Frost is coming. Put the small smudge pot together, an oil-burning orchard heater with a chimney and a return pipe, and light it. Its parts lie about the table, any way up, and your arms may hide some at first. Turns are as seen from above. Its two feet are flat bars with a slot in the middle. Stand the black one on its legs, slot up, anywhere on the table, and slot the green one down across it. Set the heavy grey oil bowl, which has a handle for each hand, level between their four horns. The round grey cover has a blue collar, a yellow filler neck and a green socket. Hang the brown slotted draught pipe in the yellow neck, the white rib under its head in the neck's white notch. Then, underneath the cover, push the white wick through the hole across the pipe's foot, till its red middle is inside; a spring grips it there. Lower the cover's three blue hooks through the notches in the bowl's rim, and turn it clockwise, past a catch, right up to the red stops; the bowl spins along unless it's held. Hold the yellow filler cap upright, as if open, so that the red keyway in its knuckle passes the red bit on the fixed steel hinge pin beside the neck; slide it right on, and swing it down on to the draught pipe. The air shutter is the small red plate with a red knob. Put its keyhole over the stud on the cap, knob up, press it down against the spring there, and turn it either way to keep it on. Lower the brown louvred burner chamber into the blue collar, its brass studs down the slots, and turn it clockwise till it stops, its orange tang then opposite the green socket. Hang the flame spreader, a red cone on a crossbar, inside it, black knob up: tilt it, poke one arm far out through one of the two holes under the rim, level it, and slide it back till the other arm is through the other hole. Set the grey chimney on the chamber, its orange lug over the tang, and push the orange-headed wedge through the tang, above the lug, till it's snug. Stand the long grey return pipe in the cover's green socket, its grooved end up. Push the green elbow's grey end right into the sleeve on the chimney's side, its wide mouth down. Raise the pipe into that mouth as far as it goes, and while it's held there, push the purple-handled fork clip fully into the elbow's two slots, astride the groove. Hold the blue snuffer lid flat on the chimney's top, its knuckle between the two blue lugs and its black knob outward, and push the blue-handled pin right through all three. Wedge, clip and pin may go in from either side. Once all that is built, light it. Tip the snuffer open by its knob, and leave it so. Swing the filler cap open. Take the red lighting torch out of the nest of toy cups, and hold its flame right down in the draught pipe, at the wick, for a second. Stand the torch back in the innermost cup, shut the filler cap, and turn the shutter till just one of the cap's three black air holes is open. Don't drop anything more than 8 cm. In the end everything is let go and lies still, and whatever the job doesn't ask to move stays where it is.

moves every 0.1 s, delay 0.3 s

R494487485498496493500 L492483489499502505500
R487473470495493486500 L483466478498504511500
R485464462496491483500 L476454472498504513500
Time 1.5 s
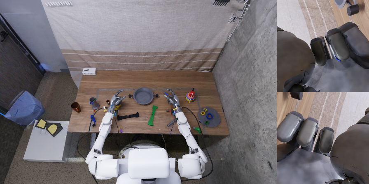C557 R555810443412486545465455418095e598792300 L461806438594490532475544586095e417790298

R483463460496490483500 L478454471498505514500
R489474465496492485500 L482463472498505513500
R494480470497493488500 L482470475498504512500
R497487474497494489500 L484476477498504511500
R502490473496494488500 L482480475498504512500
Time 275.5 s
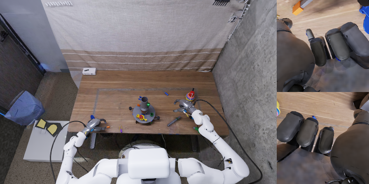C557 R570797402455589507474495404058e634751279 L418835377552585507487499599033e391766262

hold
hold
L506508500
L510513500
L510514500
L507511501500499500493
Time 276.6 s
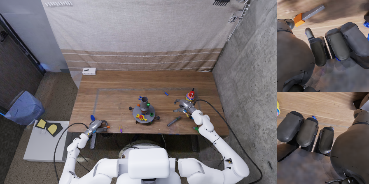C557 R570797402455589507474495404058e634751279 L421842377551585508486499599025e393770262

L504506500
L505507500
L503504501500500500476
L501501501500500500476
hold
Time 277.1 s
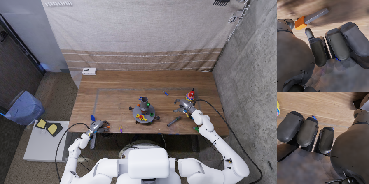C557 R570797402455589507474495404058e634751279 L423844377551585508486499599025e394772263

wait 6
L500497501494500499496
L500493502488500498496
L500493503484501498496
L500494504483501497496
L500495505483501497496
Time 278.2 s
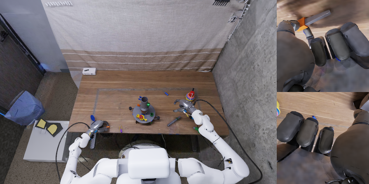C557 R570797402455589507474495404058e634751279 L423845377553585503485506599007e393771264

L501496505482501498496
L500496506482501498496
L500496506482501497496
L499496507482501497496
L499496508482501498496
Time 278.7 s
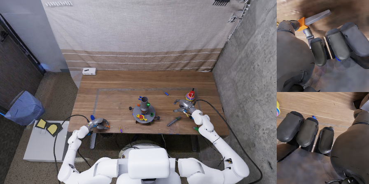C557 R570797402455589507474495404058e634751279 L423843378558577475487539591007e390767273

L500497509485500498496
L500499509487500498496
L501500506493500498518
L501498505499500499518
L501499501500500500510
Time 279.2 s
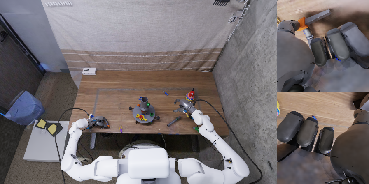C557 R570797402455589507474495404058e634751279 L423843379561562452491566574007e390768286

hold
hold
hold
hold
L497496503500500500505
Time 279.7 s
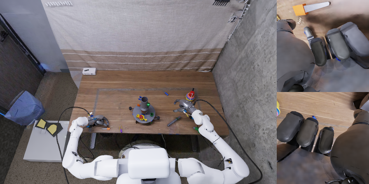C557 R570797402455589507474495404058e634751279 L423843381562560450491569572019e391768290

L494493506500500500505
L490490509501500500505
L489489510
L487487512
L485484515
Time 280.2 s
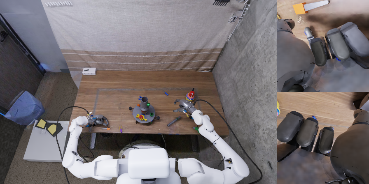C557 R570797402455589507474495404058e634751279 L421842382562560449492569572024e391768291

L490489511
L496495506
hold
hold
hold
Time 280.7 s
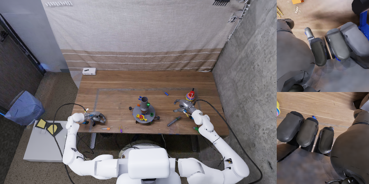C557 R570797402455589507474495404058e634751279 L416836386562560450492569572025e391767295

L500502495505500505488
L500504489510501511488
L499506481511502514489
L499508478511503514494
L499509478511502514500
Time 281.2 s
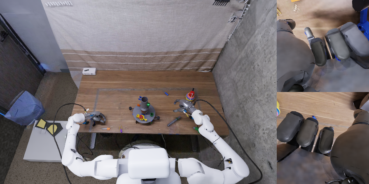C557 R570797402455589507474495404058e634751279 L416836387559566454488564576018e390765292

L500508478510502514500
L501508477510502514500e498493462
L501507479511502513500e502501461
L502505481512501511500
L501505482511501512500
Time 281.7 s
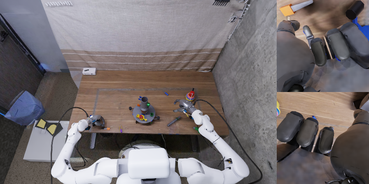C557 R570797402455589507474495404058e634751279 L415839380538587469476541588007e384755274

L502504486506501507500
L502503488505501506500
L499503491508501509500
L501503489507501507500
L502503491503500503500
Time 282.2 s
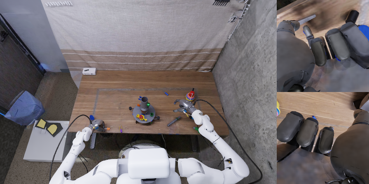C557 R570797402455589507474495404058e634751279 L416841372519597484473521594007e386755258

L500502494504500504500
L499501494506501506500
L501503491506501506500
L501503491506500506500
L502503493503500504500
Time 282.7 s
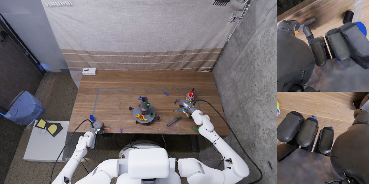C557 R570797402455589507474495404058e634751279 L415842369507600495472507596007e388755252

L502503495
hold
hold
hold
L500505499
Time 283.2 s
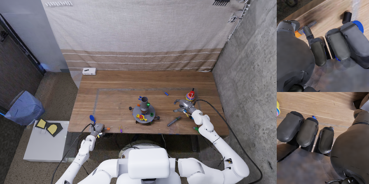C557 R570797402455589507474495404058e634751279 L415843367500600501472499596007e389755248

L500510499
L500513500
L499512501
L495506507
L491502513
L490501516
L491500517
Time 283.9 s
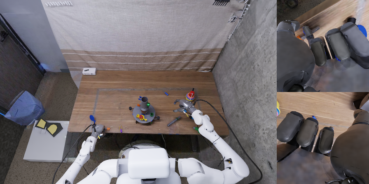C557 R570797402455589507474495404058e634751279 L416848366500600501473499596007e389756249

L500500500
L500500500500500500500
L500501502
L500499502
hold
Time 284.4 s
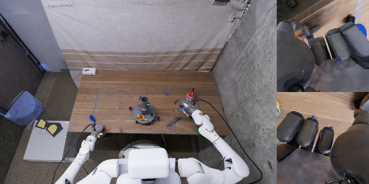C557 R570797402455589507474495404058e634751279 L415848368501600500473500596006e389756250

hold
L499491503500501500509
L498483505500503500509
L493484512501507500522
L490491516501510501519
L487496517500509501508
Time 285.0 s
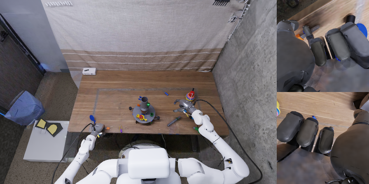C557 R570797402455589507474495404058e634751279 L415846368501600500474501597011e388756251

L491496512501505501500
L493497509501504501518
L495499507500505500518
L494498509500505500509
L494498509500504500500
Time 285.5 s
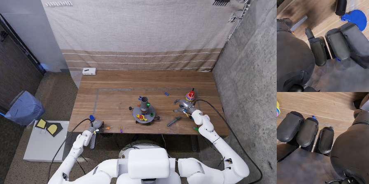C557 R570797402455589507474495404058e634751279 L412843374501600500487500599035e385752257

L495498508500504500500e501507507
L495498508501504501500e502509506
L496498509501503500500
L497498506
L498499503
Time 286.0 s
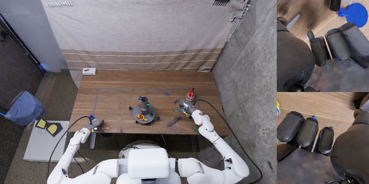C557 R570797402455589507474495404058e634751279 L410842377501600500496500600048e384752262

hold
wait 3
L500504500
L500509499
L499513498
L498513498e504512499
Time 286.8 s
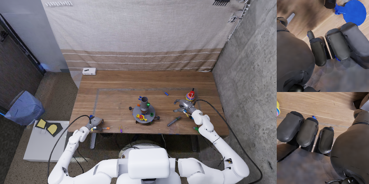C557 R570797402455589507474495404058e634751279 L409842379501600500498500600048e384753264

L500508506500506502500e503511510
L503502514500511503500
L504498518501515505500
L505498516502516506500
L506498515502517506500e504509527
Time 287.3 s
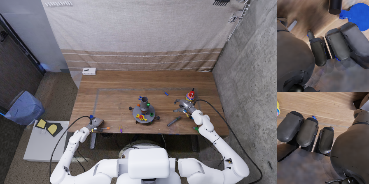C557 R570797402455589507474495404058e634751279 L409847379500600500504500600048e385756267

L508498514502518506500e506513528
L511498514502518504500
L500500500500500500500
L500500500500500500500
L502501500
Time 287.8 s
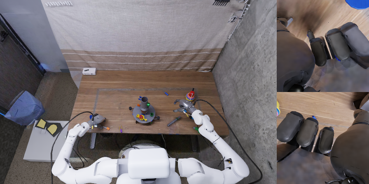C557 R570797402455589507474495404058e634751279 L411846384493600502523499597048e384756277

hold
hold
hold
hold
L500491499
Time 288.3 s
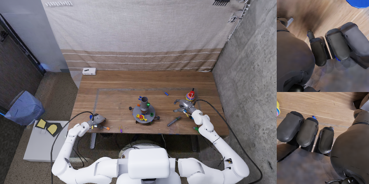C557 R570797402455589507474495404058e634751279 L411846384493600502524499597048e384756277

L500481498
L501485483500494500516
L501495468500488500516e505506448
L503503457498487499508e511514440
L503501458499486497511
L502498462500485498510
L502500464500487499505
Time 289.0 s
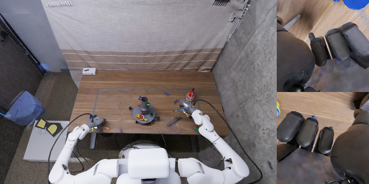C557 R570797402455589507474495404058e634751279 L411841377492600502514499599062e385754265

L503500463500485499509
L503499462500482498509
L505500464499481498510
L504500469499481498507
L506499477499480497500
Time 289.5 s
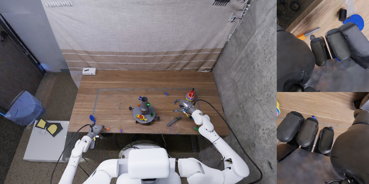C557 R570797402455589507474495404058e634751279 L412840360494600501488498599078e394758240

L507500482499480497500
L508500491500481498500
L508500497500481497500
L509499506501481497500
L509498513501481497500
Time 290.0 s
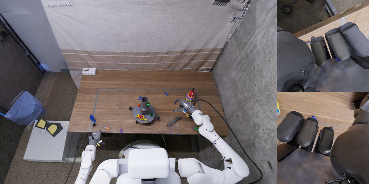C557 R570797402455589507474495404058e634751279 L412840348496600499454500589085e408761224

L511498522501481496500
L511497528501481497500
L511496535502483497500
L511498535502485496500
L509499530501488497500
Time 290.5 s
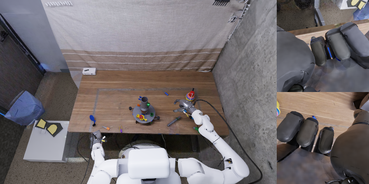C557 R570797402455589507474495404058e634751279 L413840352499600497426501568085e419776229

L507499525501491498500
L506499520501493498500
L504499516501494498500
L503500513500495499500
L502500510500496499500
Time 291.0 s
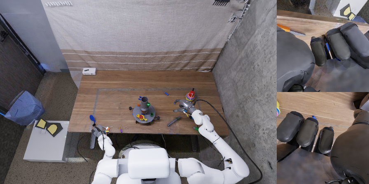C557 R570797402455589507474495404058e634751279 L415840365502600498413502549085e427791247

L503500509500496499500
L502500508500496499500
L503500508501497499500
L501500507501497499500
L501501504
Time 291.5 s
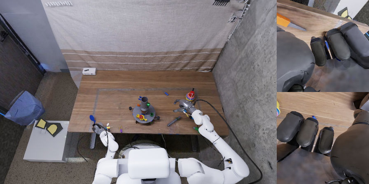C557 R570797402455589507474495404058e634751279 L416839370503600499409503542085e431796255

hold
hold
hold
hold
L501506499
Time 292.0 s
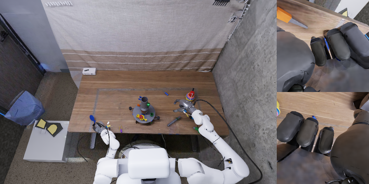C557 R570797402455589507474495404058e634751279 L416839373503600500408503539086e433797258

L501510499500499500500
L502512498
L502511498
L501508498
L501508498500499500500
L501508499
L502510498
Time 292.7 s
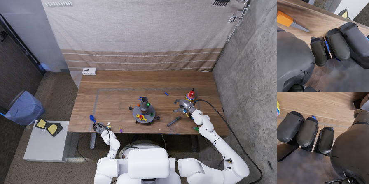C557 R570797402455589507474495404058e634751279 L416843373503600500408503539086e435798258

L501507498
L501504498
L500503498
L500502499
L500502499
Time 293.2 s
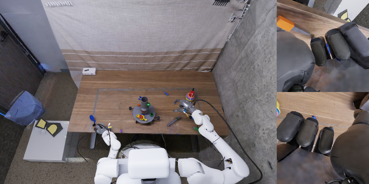C557 R570797402455589507474495404058e634751279 L416846373503600500407503538086e436798258

hold
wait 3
L500501499
L500501499500500500460
L500501500500500500460
L500501500500500500460
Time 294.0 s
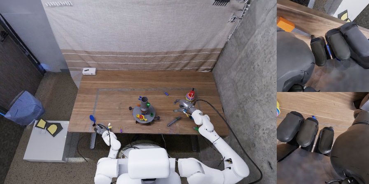C557 R570797402455589507474495404058e634751279 L417847373503600500407503538086e436798258

L500501500500500500460
L500500500500500500460
L500495500
L500490500
L500491501
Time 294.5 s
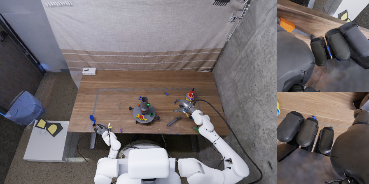C557 R570797402455589507474495404058e634751279 L416847373503600500407503538072e436798257

L498494502
L499497502
L499497502
L499497502
L499497502
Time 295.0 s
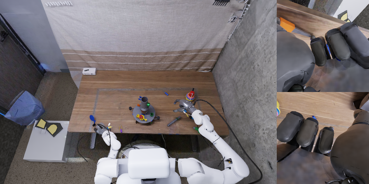C557 R570797402455589507474495404058e634751279 L417845372504600500407503538072e436798257

L499497502
L499498501
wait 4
L500500501500508500490
L499500502500516500490
L495499499499519501490
L494499498499520502490
L493499499500520502490
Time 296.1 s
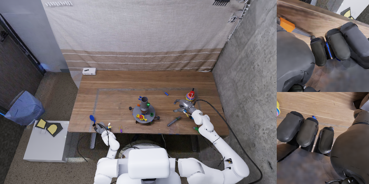C557 R570797402455589507474495404058e634751279 L418845374504600500411504545072e432796256

L493500498500519501490
L492500498499519501490
L492501499499519502490
L491501499500519502490
L493501499499519501490
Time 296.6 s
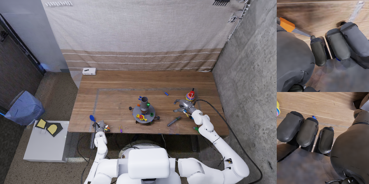C557 R570797402455589507474495404058e634751279 L418844375504600499433503574072e416787248

L492502499499518501490
L492501501500519501490
L493502500499519501490
L493502501499519501490
L495501503500519501490
